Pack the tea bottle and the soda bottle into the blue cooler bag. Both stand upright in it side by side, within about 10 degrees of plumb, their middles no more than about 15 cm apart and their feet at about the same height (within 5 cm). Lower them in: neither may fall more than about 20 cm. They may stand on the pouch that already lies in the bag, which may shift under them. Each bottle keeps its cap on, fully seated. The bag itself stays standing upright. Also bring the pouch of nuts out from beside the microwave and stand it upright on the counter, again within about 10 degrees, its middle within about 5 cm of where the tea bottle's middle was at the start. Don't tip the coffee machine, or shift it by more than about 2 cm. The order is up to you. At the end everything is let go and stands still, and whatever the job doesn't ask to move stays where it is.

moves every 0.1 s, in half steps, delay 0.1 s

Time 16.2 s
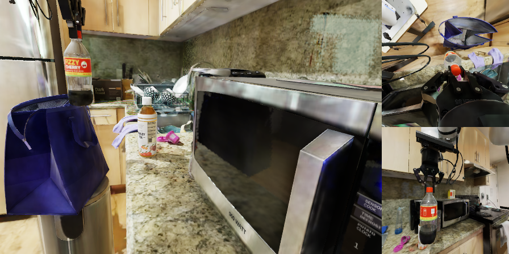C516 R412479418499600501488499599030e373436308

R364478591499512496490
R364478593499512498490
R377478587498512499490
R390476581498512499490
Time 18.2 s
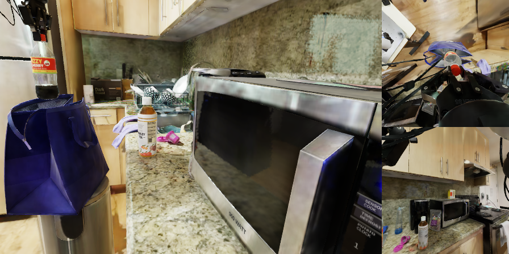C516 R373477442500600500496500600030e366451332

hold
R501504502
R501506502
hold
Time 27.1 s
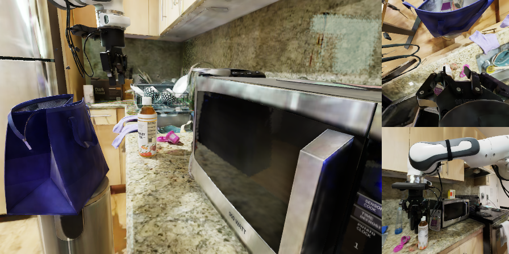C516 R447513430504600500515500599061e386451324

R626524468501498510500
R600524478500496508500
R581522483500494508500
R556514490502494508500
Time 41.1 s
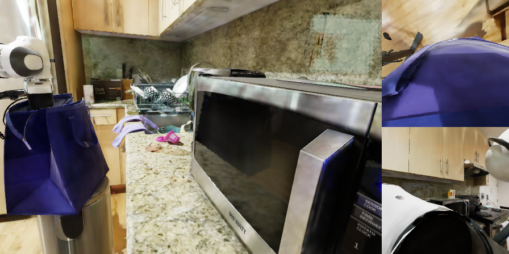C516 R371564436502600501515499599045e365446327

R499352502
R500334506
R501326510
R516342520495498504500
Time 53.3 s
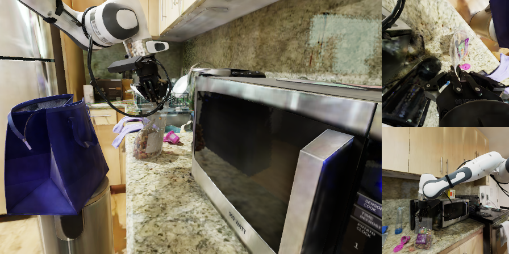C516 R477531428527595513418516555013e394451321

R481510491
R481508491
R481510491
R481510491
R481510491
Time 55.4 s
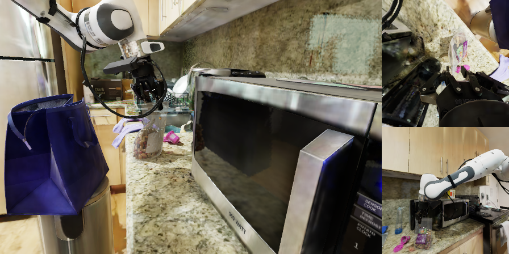C516 R475532427529595512418517555041e392449319

R496492501
R494480502
R486446494
R476414488
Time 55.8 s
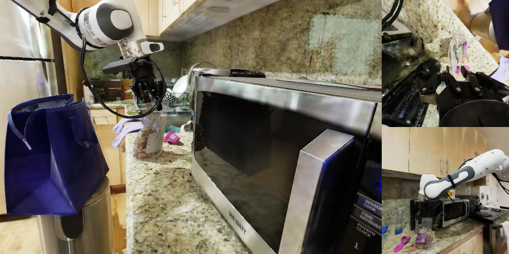C516 R474531426528595511418518555041e391448318

R465390471
R454380457
R451396452
R450418450
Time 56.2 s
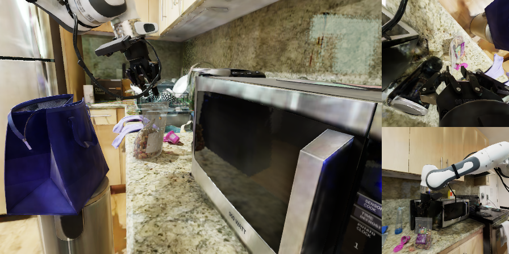C516 R470515422530595511419519556041e386443313

R457448460
R465470471502496506500
R475490484502496506500
R481500493502496506500
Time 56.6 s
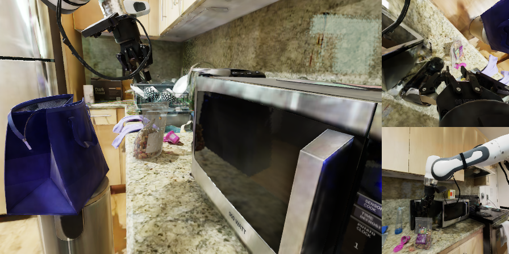C516 R466507416530595511420519557041e382438308

R487504498502496506500
R490504501503496503500
R490500503503496503500
R491498505503496503500
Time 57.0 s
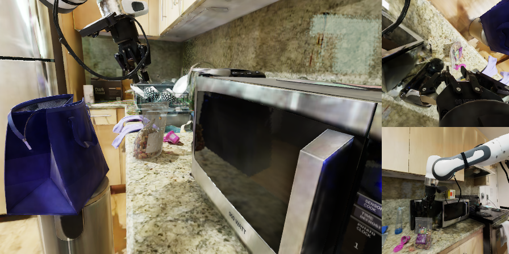C516 R465508416530595510420519556041e381438307

R493496504503496503500
R497498503
R499500502
hold
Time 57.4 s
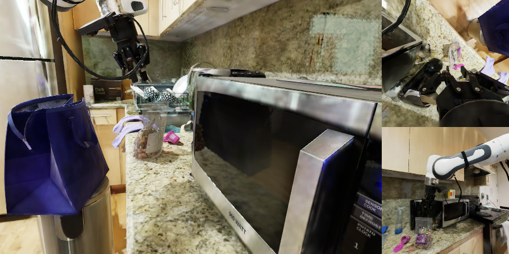C516 R464507416528595511419517555041e381437307

hold
hold
R503500503
R503500503
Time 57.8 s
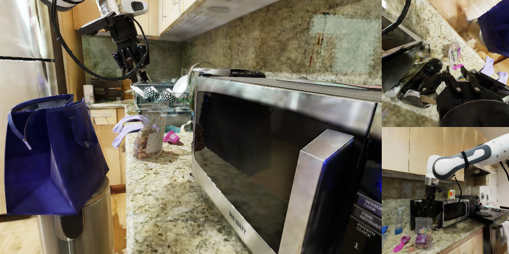C516 R464507416528595512418517555041e381437307

hold
hold
hold
hold
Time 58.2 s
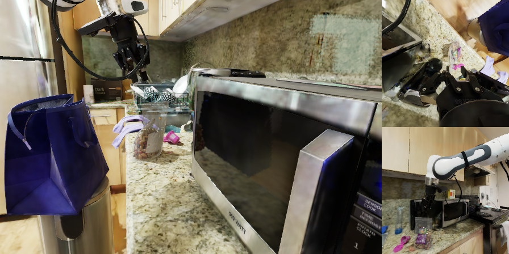C516 R464507416528595512418517555041e381437307

hold
hold
hold
hold
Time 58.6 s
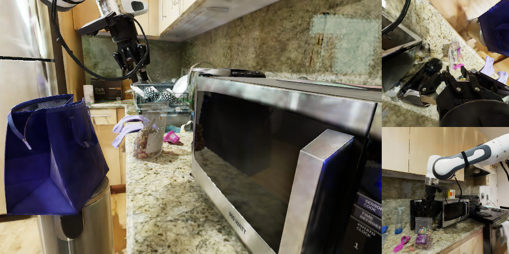C516 R464507416528595512418517555041e381437307

hold
hold
hold
hold
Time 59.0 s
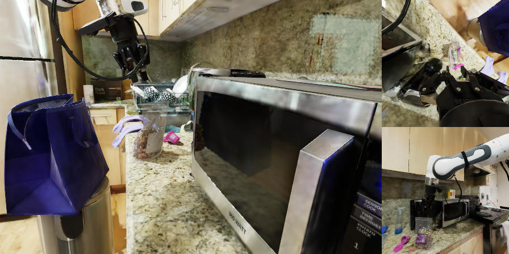C516 R464507416528595512418517555041e381437307

hold
hold
hold
hold
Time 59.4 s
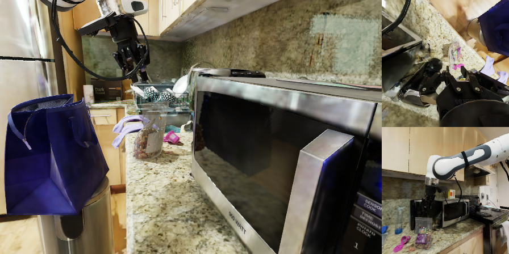C516 R464507416528595512418517555041e381437307

done
